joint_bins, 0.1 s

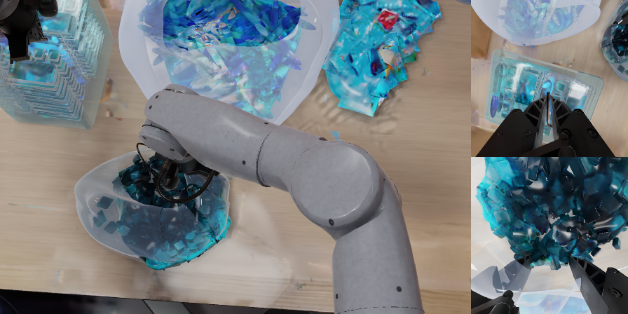R joints -8 -95 -30 -59 6 -6 60, 413 77 49, 1 0 -100, 35 94 0, 51. L joints -6 -54 25 -39 -27 11 -71, 583 346 218, 16 -6 -99, -97 -20 -14, 5. Camera 112 -34 1098, 30 2 -95, 7 -100 0

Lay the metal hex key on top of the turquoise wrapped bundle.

128 128 128 128 128 128 128 148 128 128 128 128 128 128 128 0
